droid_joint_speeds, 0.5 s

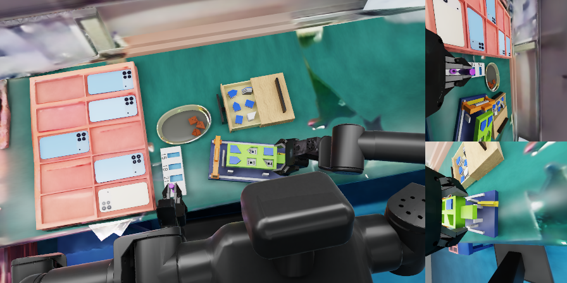R joints -53 -63 88 -134 133 -52 -5, 259 -125 90, 10 44 -89, -98 22 0, 76. L joints 4 77 -83 -131 35 -27 66, 204 228 130, 85 -6 -53, -7 -100 0, 15. Camera 65 122 1175, 25 -4 -97, -14 -99 0

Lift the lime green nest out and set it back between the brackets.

[0.06, 0.02, -0.02, 0.04, 0.05, 0.02, -0.01, 0.41, 0.00, 0.00, 0.00, 0.00, 0.00, 0.00, 0.00, 1.00]
